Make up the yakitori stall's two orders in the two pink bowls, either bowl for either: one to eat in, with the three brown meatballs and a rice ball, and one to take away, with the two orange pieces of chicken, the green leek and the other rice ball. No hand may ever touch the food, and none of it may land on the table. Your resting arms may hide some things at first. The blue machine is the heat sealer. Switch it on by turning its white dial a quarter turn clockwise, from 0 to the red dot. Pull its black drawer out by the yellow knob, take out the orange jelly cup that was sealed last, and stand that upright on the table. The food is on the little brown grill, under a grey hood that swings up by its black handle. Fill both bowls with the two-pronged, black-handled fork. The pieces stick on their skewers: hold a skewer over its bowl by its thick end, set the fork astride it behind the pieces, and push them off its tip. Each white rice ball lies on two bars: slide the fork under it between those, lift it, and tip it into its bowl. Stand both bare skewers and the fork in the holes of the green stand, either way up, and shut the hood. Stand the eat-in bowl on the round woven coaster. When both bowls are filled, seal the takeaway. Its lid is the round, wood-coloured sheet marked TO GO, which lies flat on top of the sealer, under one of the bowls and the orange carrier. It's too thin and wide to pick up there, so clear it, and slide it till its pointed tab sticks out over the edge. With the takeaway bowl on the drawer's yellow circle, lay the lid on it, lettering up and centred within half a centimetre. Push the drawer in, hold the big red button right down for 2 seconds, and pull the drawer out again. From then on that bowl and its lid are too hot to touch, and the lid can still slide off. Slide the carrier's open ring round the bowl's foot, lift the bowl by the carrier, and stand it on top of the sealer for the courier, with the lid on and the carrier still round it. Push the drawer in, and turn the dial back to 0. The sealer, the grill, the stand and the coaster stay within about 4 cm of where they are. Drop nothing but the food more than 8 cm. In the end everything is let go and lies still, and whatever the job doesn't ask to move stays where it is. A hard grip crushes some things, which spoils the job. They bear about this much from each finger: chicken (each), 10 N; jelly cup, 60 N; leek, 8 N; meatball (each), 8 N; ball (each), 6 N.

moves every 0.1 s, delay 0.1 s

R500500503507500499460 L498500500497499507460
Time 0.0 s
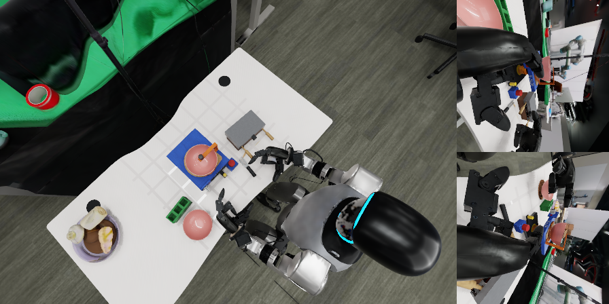C576 R531710278445511418420467550103e598695271 L507699254546482587585537462100e547694197

R500501506514499499460 L496501501495499513460
R500501512527498498460 L493502501490498525460
R501501519536498497460 L489502500487496532460
R501502521542498497464 L488503500484496538469
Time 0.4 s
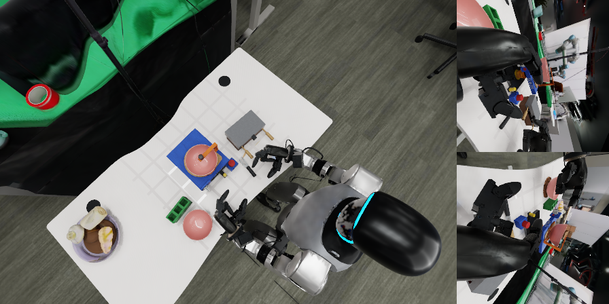C576 R530711281447532422418458538055e599695273 L505699254546501589575553460052e544694197

R501502522544498497476 L488504501484497540481
R501502523544497498488 L488505500485498542492
R501502524545497499500 L487505500486498542500
R501502524545497500500 L487506499486499542500
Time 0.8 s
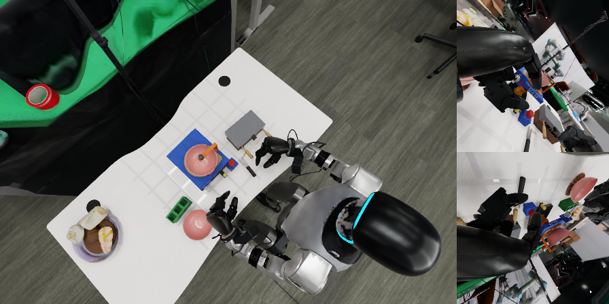C576 R530713287450568446416447510032e600693278 L501701255533538586544575450034e538693197

R502502524545497500500 L486506498487500542500
R502501526545497500500 L485507497487500542500
R501501527546498500500 L484507498488501542500
R501500527546498501500 L484505498489501543500
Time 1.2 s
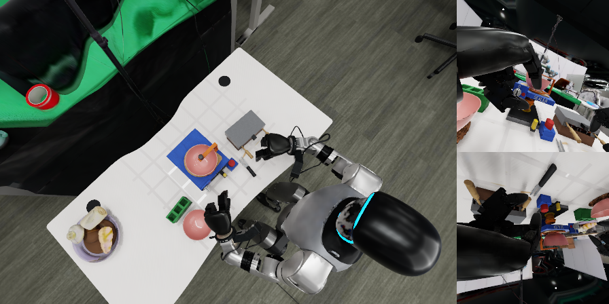C576 R531715293452586486417450477032e602691281 L497704255508562578505578438034e532692196

R501500528546498501500 L483504498490501543500
R502502526545497501500 L483504499491501543500
R501502525545497501500 L483503500491502544500
R501502524545497501500 L483503501491502545500
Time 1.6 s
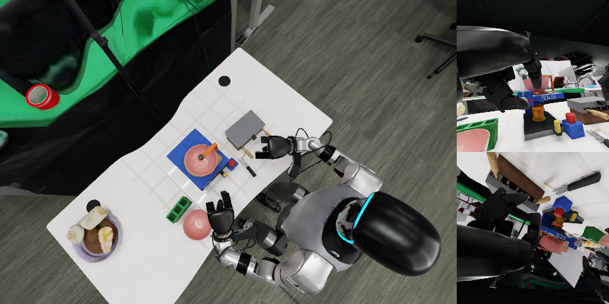C576 R531717301450581529419467451032e604690283 L492707254477568570466562429034e529690194

R500502523544497500500 L483502501492502545500
R500501520539497500500e509480528 L484501502492503544500e485486484
R499501517534498501500 L486500502491503543500
R499501511524500502500 L490500505493503536500
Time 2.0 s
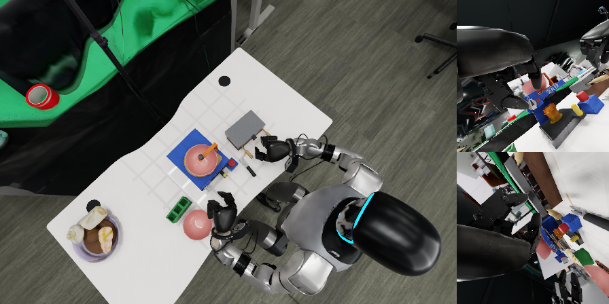C576 R530718307448562558422492438032e605687287 L487709254451558564441532426034e526687191

R500502509518500502500 L491499505495502531500
R501500508510501501500 L491499503496500523500
R502499508506501500500 L491498501497500518500
R502497508503502500500 L492497501499499511500
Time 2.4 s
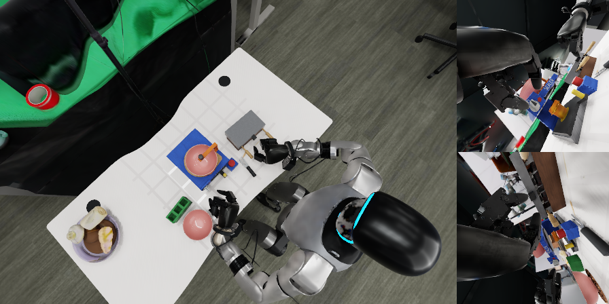C576 R530720308446551567423501436032e604683293 L486710256436543563431503428034e520681188

R502496509503502500500e499493508 L492496500500498506500
R501495510503502501500e499493508 L492495499501498503500
R502496509 L492494499501498503500
R502498506 L491494499501498503500
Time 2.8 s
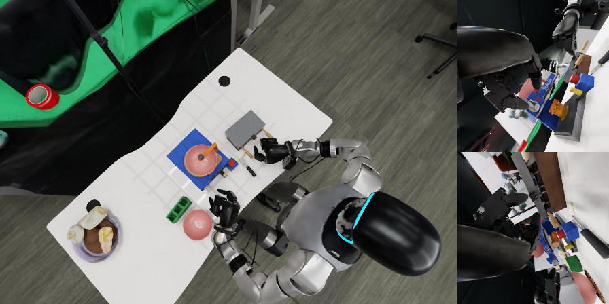C576 R530719309446549568423503437032e604682294 L486711256435542563431500428034e519681188

R501498505 L491494499501498503500
R500498504 L493495499
R500498503 L495496499
L497497499
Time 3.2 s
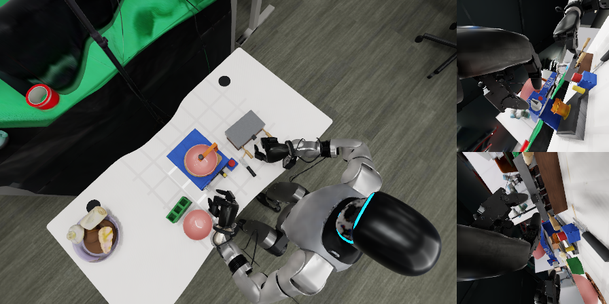C576 R530719310447549569422503438032e604681294 L484710255433540562432499427034e519680188

L498498500
hold
hold
hold
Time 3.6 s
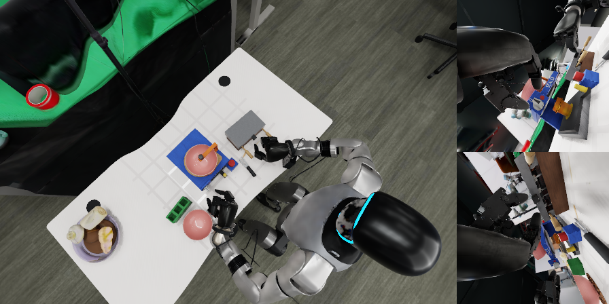C576 R530718310447548569422503438032e603681295 L484709255432540562432499427034e518680188

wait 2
R494504507 L494504506
R489508514 L489507513
R488513517 L486511514
R488515512 L488514511
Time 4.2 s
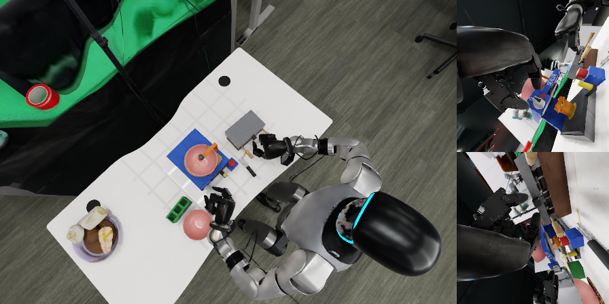C576 R527720315446547570422504437032e600682296 L480709260432538563432499427034e516681192

R493510507498500500470e485500504 L493511505499500499467
R496506502498500500470e492498504 L498508501499501499467e495497506
R499503497498500500482 L502505500499501499479e496497501
R501504498499500499488 L501503500499500499494
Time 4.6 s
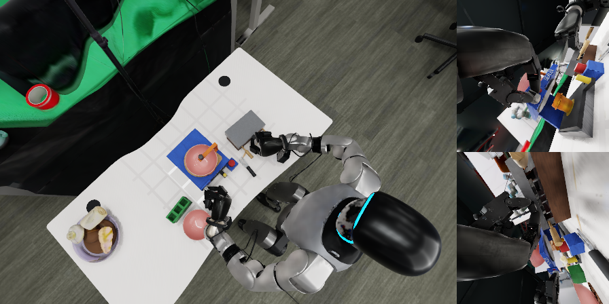C576 R525721317446547570422502438016e596682297 L478711261432538563432499427010e515681196

R501504498499500499488 L502503500499500499494
R501504498499500499488 L502503500499500499494
R501504498 L502503500
R501503498 L502503500
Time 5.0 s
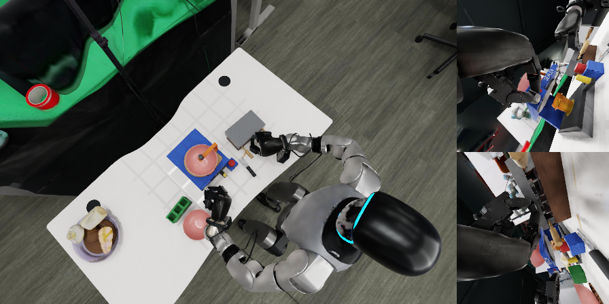C576 R525721317446547570422502438016e596682297 L478711261432538563432499427010e514681196

R501503498 L501503500
R501503498 L501503500
R497492502 L501503500494500504494
R494482506 L502503500489500508494
R488472511 L502503500481500515494
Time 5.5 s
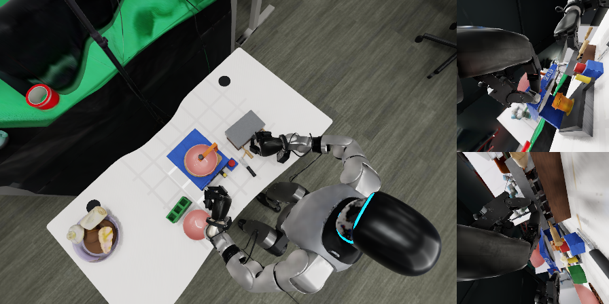C576 R525721317448550569422504438016e596681298 L478711261431538561432493427010e513678196

R483463517502500503490 L502503500477500519494
R477459524504501506490e486480518 L503504501475500522494
R473456530505502508490e481480517 L503503500476499523494
R473464533504502506490 L503505500476498522494
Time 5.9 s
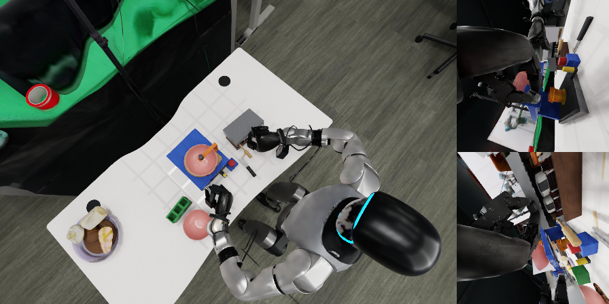C576 R519711322447549569423504437016e593676302 L478711261422536551438455436010e506669196

R476476531502502504490 L502504500476498523494
R476482533502503503490 L503505498475499522494
R477487532502504503490 L503505498475499523494
R483493528501504502490 L502505497475499523494
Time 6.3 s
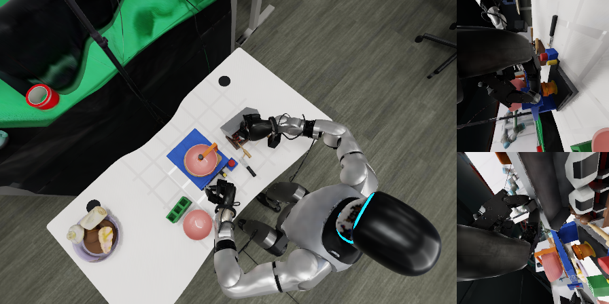C576 R510705330443546568424503435019e584673305 L478711261412525540457423453009e500658203

R487497524501505501490 L501504497475500523494
R491500521501505500490 L501504497475500523494
R493502521501505499490 L500504497474500523494
R497502516502504499490 L500503497476500521494e504492538
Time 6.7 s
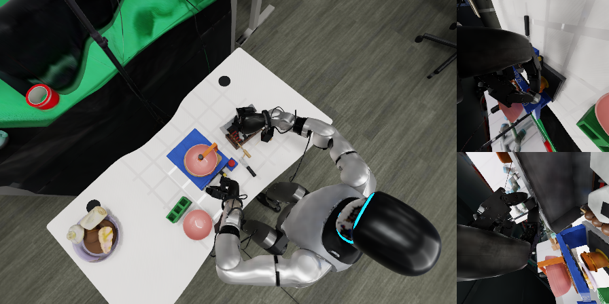C576 R504704336443545568424501435020e575672304 L478712261406509534482404478009e499654214

R502502512502504499490 L499502497477500519494e506492539
R504502508502504499516 L498502496482499515494
R504502507501504498516 L498502496487499511494
R504502507501503498512 L498502496492499506494
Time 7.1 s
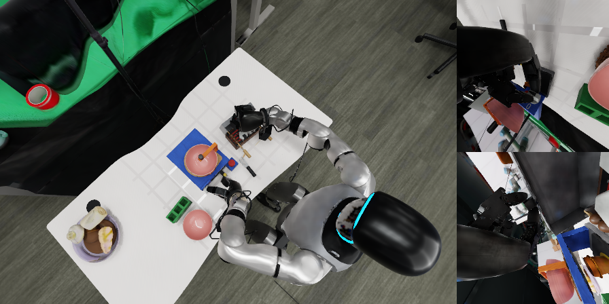C576 R504704337444545570422501437022e572672303 L479712262406499533500400498009e500652223

R502501503500501499508 L498501497496499503494
R501500501500499499506 L499501497497500501524
R500500499 L499502497498500501524
L498501498498500501517
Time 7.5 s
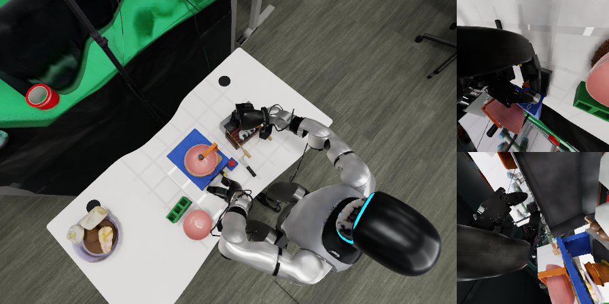C576 R505705339447545572420502440028e572672303 L479712261406498533503400503013e501653225

R499500498 L498499501500500501512
R499500498 L498499501500500501509
R498500498 L498499501500500501507
R499500498 L498499501500500501506
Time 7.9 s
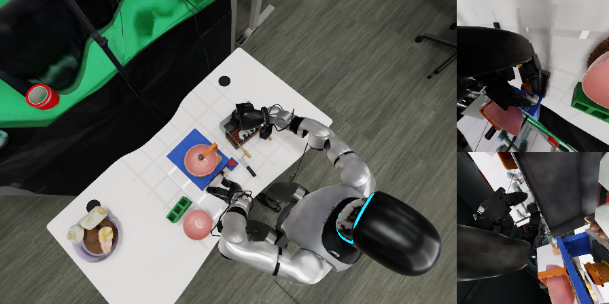C576 R505705339447545572420502440029e572672303 L479712260406498533503400504023e501653225

R499500498 L499499501500500500505
R498500498 L500499501500500500505
R498500498 L500499500500500500505
R498500498 L500500500501500500505
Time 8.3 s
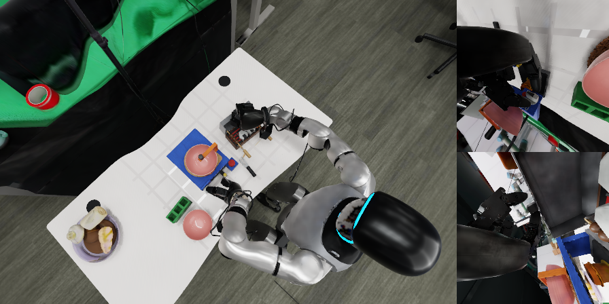C576 R505705339447545572421502439029e572672303 L479712261406498533503400504024e501653226

R498499498 L500500500500500500505
R498499498 L500500500500500500505
R498500497
R498499497
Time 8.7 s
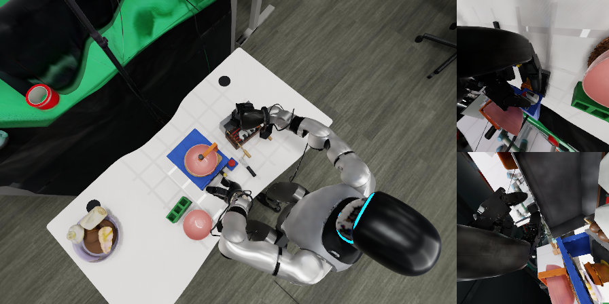C576 R505705340447545572420502439029e572672303 L479712261406498533503400504024e501653226

R498499498
R498499497
R498499498
R498499498
R504495491 L511500496
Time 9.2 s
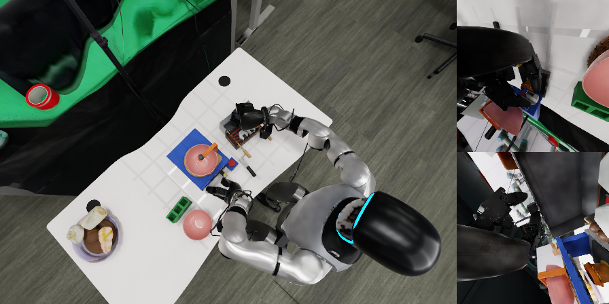C576 R505705339447546571421503439029e574672303 L479712261406498533503400504025e501653225

R509490483 L522501492
R513486473499499501540 L527502493503501494512
R513483469498499501540 L525503495506501489512
R514477456495498503540 L523506503514501478510
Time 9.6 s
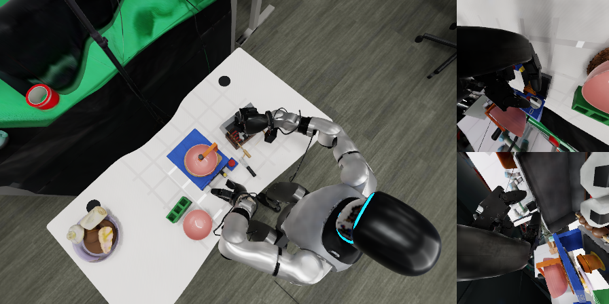C576 R511706330448550569423506437048e584671305 L485712258406501533500400502029e500653223

R516469451494498504529 L524509509519501469508
R518467445493498504521 L523511517523502463506e496500481
R517467444492498503514 L523512523525504461505e498505485
R515469451493500503510 L520514524526504461505
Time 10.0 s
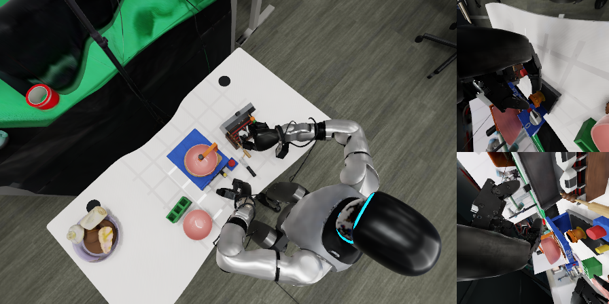C576 R519701311447558562425502434070e596669306 L493717262412530538461410480031e499654217

R513472459494500503508 L515513522525502462505
R510478472496501504507 L513511523526502463505
R507482482497502504506 L509507524526500464505
R503486494499502504505 L504503521523498468505
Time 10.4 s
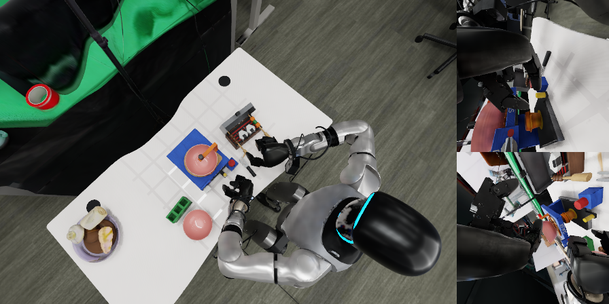C576 R524696297446563556427498432073e601667305 L499724268433554551426446461032e501661212

R500488502501502503505 L501500518520497472500
R499491506502503503505 L498498512515496479500
R499491507502503503505 L496497508510496484500
R499491506501502503505 L496496505506497491500
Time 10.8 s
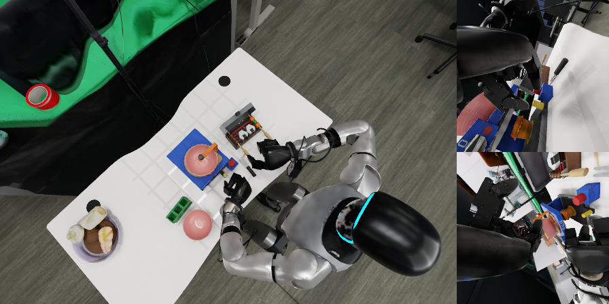C576 R525695296447563556426498432073e601667305 L499725272448561560416476452032e503669211

R499491506501502503505 L499497503503498495500
R498493505501502503505 L501498502501499497500
R499495503 L502499502
R499498502 L502499502
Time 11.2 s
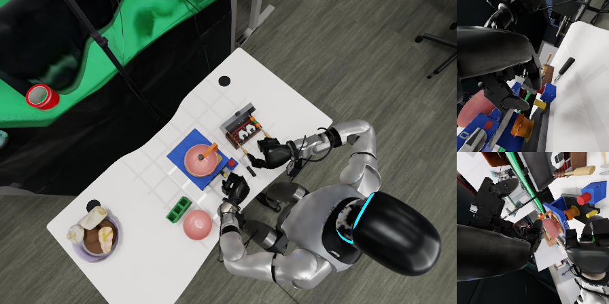C576 R524693297446561557425496433073e601667305 L499725272449562560416479450032e504669211

L501498502
L501498501
hold
hold
